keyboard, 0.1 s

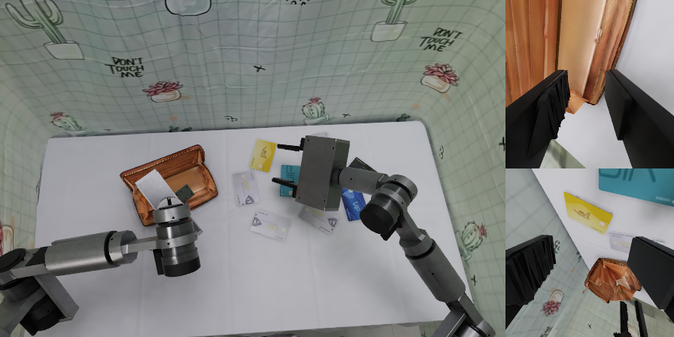R 69 746 327, -60 67 45, -15 46 -88, 69. L -189 746 229, -26 91 32, 58 41 -70, 34. Camera 832, 0 92 39, 100 0 0

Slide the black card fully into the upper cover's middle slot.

R> d4 f2 s2 k1 e1 L> x1
